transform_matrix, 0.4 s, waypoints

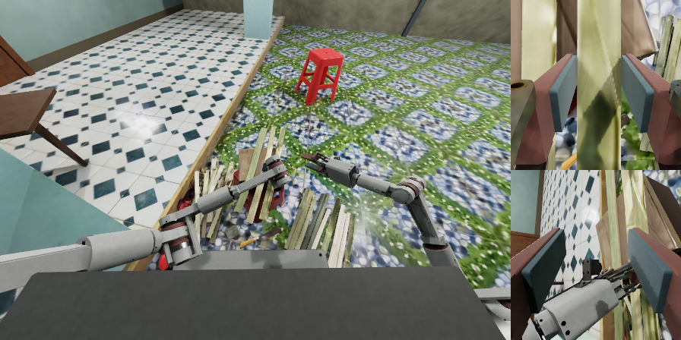R 567 -219 577, 74 54 -42, -13 -49 -86, 45. L 611 -106 402, 44 -13 -89, -26 -97 1, 32. Base. Camera 117 0 1093, 61 -2 -79, -2 -100 2
right matrix: 0.665 -0.129 0.735 0.567 -0.687 -0.492 0.535 -0.219 0.292 -0.861 -0.416 0.577; gripper: 0.045
left matrix: 0.861 -0.262 0.435 0.611 -0.230 -0.965 -0.126 -0.106 0.453 0.008 -0.891 0.402; gripper: 0.032
base: 0.000 0.000 0.000

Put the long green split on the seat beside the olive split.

right matrix: 0.664 -0.131 0.736 0.568 -0.688 -0.492 0.533 -0.220 0.293 -0.861 -0.417 0.576; gripper: 0.046
left matrix: 0.862 -0.261 0.435 0.611 -0.232 -0.965 -0.120 -0.107 0.451 0.003 -0.893 0.396; gripper: 0.014
